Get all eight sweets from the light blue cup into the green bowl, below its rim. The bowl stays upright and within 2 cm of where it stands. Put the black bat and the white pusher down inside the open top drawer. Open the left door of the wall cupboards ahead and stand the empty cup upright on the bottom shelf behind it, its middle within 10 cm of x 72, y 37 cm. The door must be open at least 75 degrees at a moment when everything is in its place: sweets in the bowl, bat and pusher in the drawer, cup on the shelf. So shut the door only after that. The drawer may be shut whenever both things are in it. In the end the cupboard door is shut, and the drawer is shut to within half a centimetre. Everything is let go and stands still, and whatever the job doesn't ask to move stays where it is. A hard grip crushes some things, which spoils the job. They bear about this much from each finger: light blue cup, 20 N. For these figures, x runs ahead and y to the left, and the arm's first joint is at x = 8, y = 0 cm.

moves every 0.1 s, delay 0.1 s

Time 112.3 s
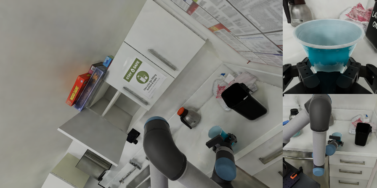C505 R501661437535540585592500462075

R500503500500500500511
R500501500500500500511
R500501500500500500510
hold
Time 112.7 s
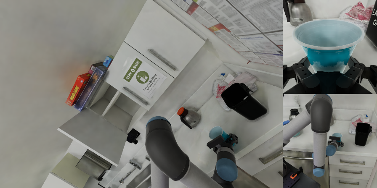C505 R501662437535540585592500462085

hold
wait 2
R500500500500500500489
R500500500500500500489
R500500500500500500490
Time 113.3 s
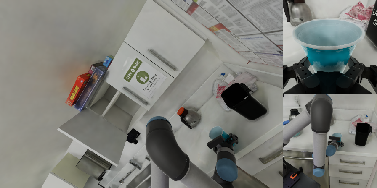C505 R501662437535540585592500462079

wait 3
R500496500
R500492500
R500485500
R500481500
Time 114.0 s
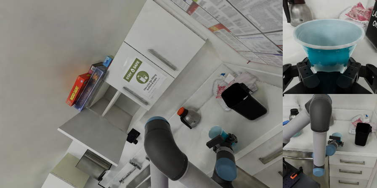C505 R501660437535540585592500462074

R500477500
R500475500
R500476500
R500478500
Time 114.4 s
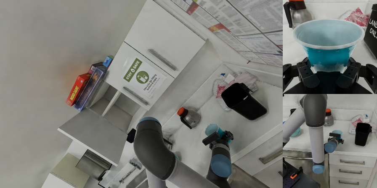C505 R501653437535540585592500462074

R500487500
R499493500
hold
hold
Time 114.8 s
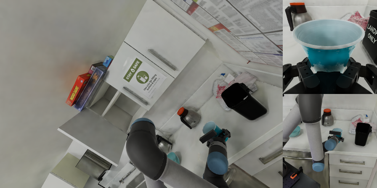C505 R501648437535540585592500462074

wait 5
R490498510500497498500
R479497520500494497500
R464495534499491495500
R457494541499489494500
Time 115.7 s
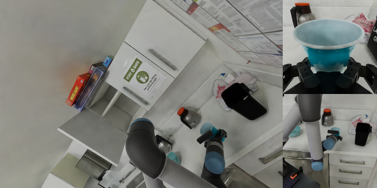C505 R496647442532540586594498466074

R452492546498487492500
R451492547498486492500
R450492547498486492500
R450493547499487493500
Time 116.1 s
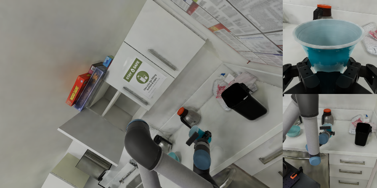C505 R479645458521540589598489482074

R451493547499487493500
R451493547498487492500
R452495545498487489500
R454497543499487487500
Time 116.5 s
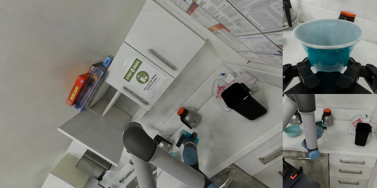C505 R461642475510540591598479498074

R458500540500488483500
R461503538500488480500
R462505537500488478500
R462506537500488478500
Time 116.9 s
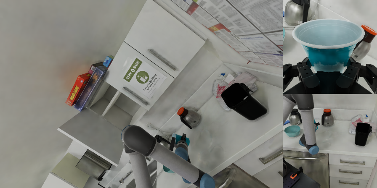C505 R446642490505539592590458513074

R462506537501488477500
R462506536501489477500
R464505533501489477500
R466504530501489477500
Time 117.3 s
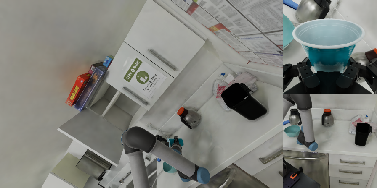C505 R432644503502538593571434525074

R472500522501489475500
R476498516502489474500
R481495509502490474500
R483493507503490474500
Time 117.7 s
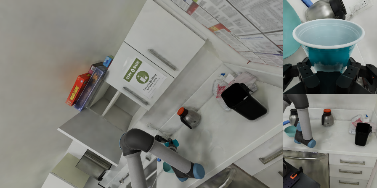C505 R422643511501536593543416532074

R485493505502491474500
R485493504503491475500
R486495503503492478500
R486495502503493480500
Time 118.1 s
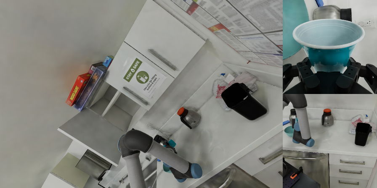C505 R416641513501533595510406532074

R487497501502494482500
R488498501502494482500
R489499501503494483500
R488499500503495483500
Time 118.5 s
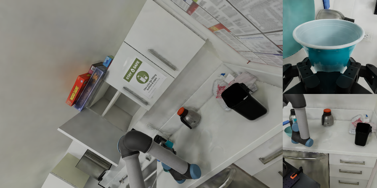C505 R412639513501529596485406529074

R489500500503496484500
R489500499502496485500
R490501499503496485500
R489500499503496485500
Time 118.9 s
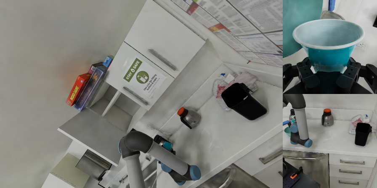C505 R408638513501526597465410525074

R489501499503496485500
R489500499502496485500
R489500498503496484500
R488500497503497484500
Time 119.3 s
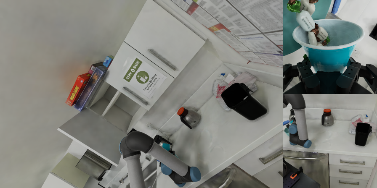C505 R405637513501522598447418519074

R487500497503497483500
R487500496503497483500
R487500496503496483500
R488500496503497484500
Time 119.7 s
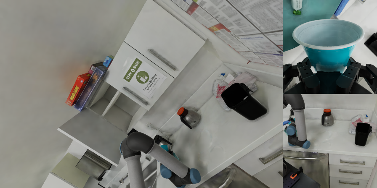C505 R400637512501518598429431513074

R489500497502497486500
R491501497502498488500
R494502498501499493500
R497502499
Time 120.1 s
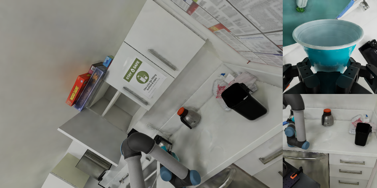C505 R397636511501514599418444509074

R499502500
hold
hold
hold
hold
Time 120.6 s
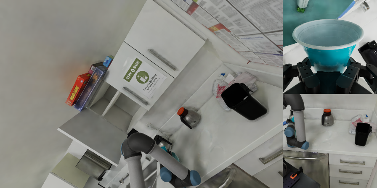C505 R397636511501514599417445509074

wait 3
R505493502498501509500
R511486503497503517500
R516475501496506529500
R517470497496508533500
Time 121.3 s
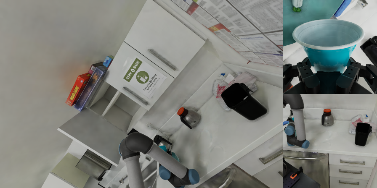C505 R399634511501517599426434513074

R515464490496511540500
R513461484496513542500
R509459476496515544500
R507458472496516544500
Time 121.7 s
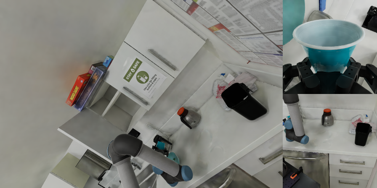C505 R403621507505524597470408524074

R505458470497517544500
R505458470497518544500
R507455472498518543500
R508452475498517542500
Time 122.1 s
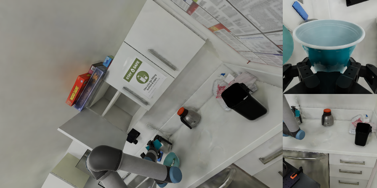C505 R405606497509532594529409528074

R513445482500517538500
R516441486501517536500
R521434492503517533500
R523430496503517532500
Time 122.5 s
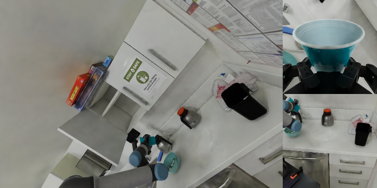C505 R409587491512538592574435517074

R524428499504516530500
R524428499504516530500
R519431505504516527500
R513432511503515525500
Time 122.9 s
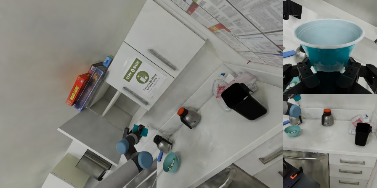C505 R418562490516539591595468497074

R502437522503513520500
R495441529503511517500
R488452541502509511500
R487461547502507509500
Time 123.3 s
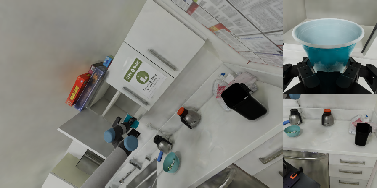C505 R419539499520540589598493481074

R489476553501505505500
R493485554501503504500
R498497556
R501501556
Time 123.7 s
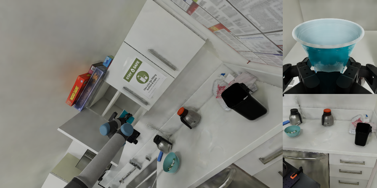C505 R415531518523541589597500475074

R503506552
R504506547
R504507538
R505507531
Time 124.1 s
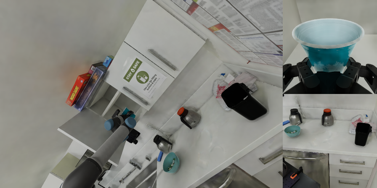C505 R416533537523541589597500475074

R504507521
R504507515
R502505508
R501504504
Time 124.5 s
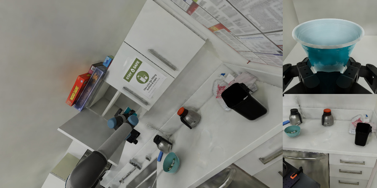C505 R418536545523541588597500475074

hold
hold
R500500500500500500511
R500500500500500500511
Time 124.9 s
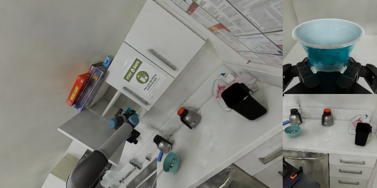C505 R418536545523540589597500475074

R500500500500500500511
hold
hold
hold
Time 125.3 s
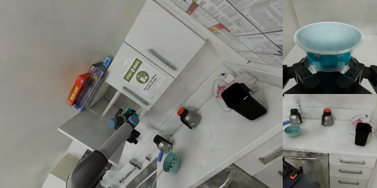C505 R418536545523540589597500475085

R499497493
R497494487
R494488476
R493485470
R491482458
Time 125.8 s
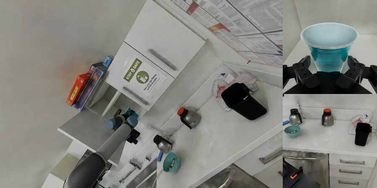C505 R416534540523541589597500475085

R490482452499501500500
R488485442497504501460
R488489437496506502460
R488496429494508503460
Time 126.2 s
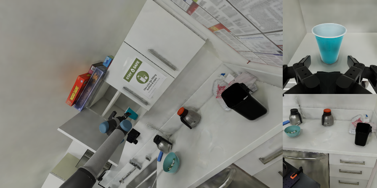C505 R412529522525543587596500473077

R489500426493509504460
R489504423491510504460
R489505423491511504460
R488506422491511504471
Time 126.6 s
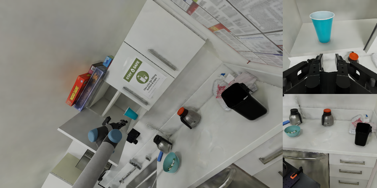C505 R407529496532552579592502462022

R488506422491511505486
R488506422491511505500
R488506422491512505500
R483506426491510504500
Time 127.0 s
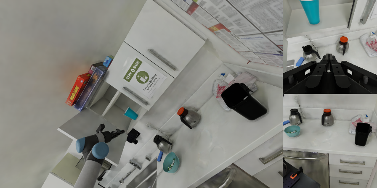C505 R402531467538563568586502449002

R478506431491509504500
R465506442491506504499
R456505449492504505499
R441504460492501505499
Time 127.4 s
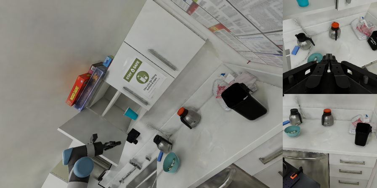C505 R392534444541573555580500440002

R434503466493499505499
R429503474493498505499
R431503477494498505499
R439502491497502502499
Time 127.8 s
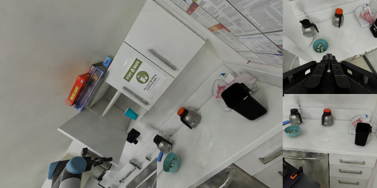C505 R368535432535580549581500441002

R447501502500505499499
R463500523505510495499
R472499534508512493499
R487498541510514492499
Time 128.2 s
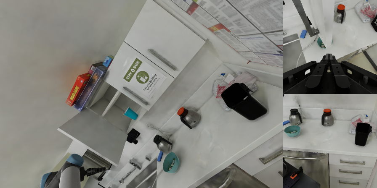C505 R350536435541579547576499435002

R494497538509513492499
R504497528507510494499
R506497519505506496499
R506498508502503498499
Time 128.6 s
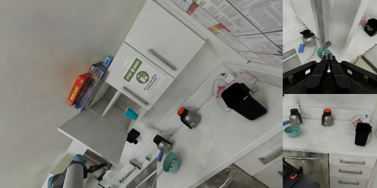C505 R349535448555569547566500425002

R503500503
R501500500
hold
hold
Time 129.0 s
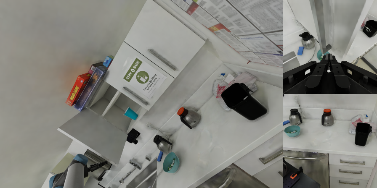C505 R350535449556568547564500423002

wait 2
R504500499
R508500499
R514500498501499500499
R517500497501498500499
R523500496501496499499
R526501496501494499499
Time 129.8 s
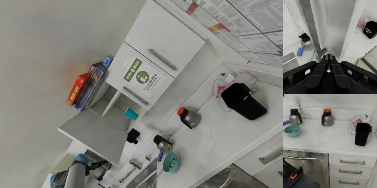C505 R355535448556567549566500424002

R534501497502492498499
R538501497502491498499
R544501499502490497499
R545501500503489497499
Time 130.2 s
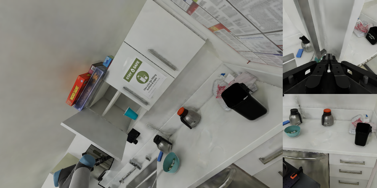C505 R367535447552565556573500431002

R546501503503489497499
R545501505503490498499
R544501508503490498499
R544501509503490498499
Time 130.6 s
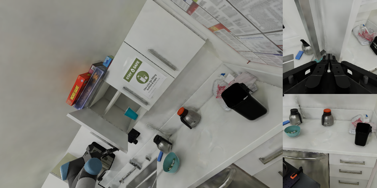C505 R383535448546561565581500442002

R543501512503489497499
R543501514503489498499
R542501517504489498499
R542501518504490498499
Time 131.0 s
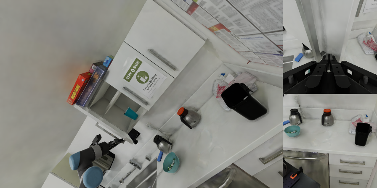C505 R399535453538557573589500454002

R540501520504490498499
R539502522503489499499
R538502525504489499499
R537501527504489499499
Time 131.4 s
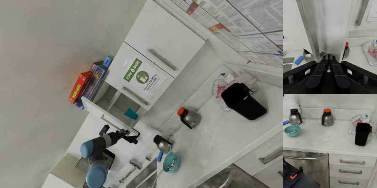C505 R414535460529553580594500466002

R536501529504490499499
R534501530503489499499
R533501532504489499499
R531500533504489499499
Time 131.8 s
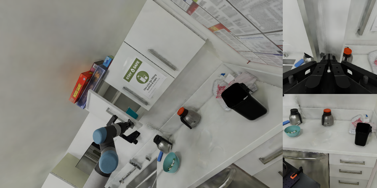C505 R426536471518549586598501479002

R529500535504490499499
R527500536504490499499
R524500537504489500499
R522500537504489500499
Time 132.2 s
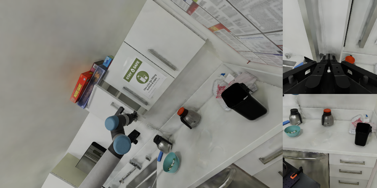C505 R437536483507544590600500492002

R518500535504490500499
R516500533504491499499
R512500529503492500499
R510500526502492500499
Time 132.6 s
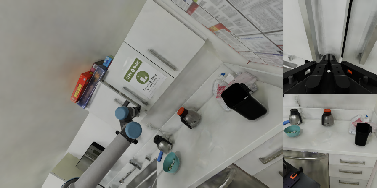C505 R444536496496540592600500505002

R507500520502494500499
R505500515502495500499
R503500510501497500499
R502500507
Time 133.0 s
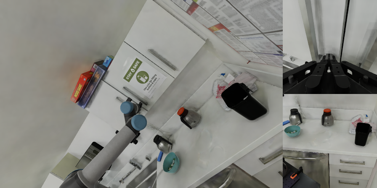C505 R447536502489538592599501512002

R500500504
hold
hold
hold
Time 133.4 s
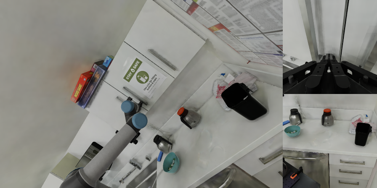C505 R447536504488538592599501513002

hold
R501496492
R502493484
R504487470
R505485462
R507481453501500500540
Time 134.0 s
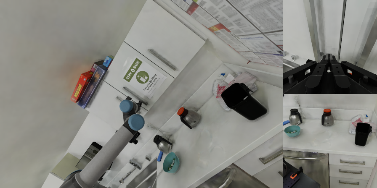C505 R448533497488538592599501513002

R507480450501500500540
R506481454501500500540
R505483461500500499540
R503490478500500499540
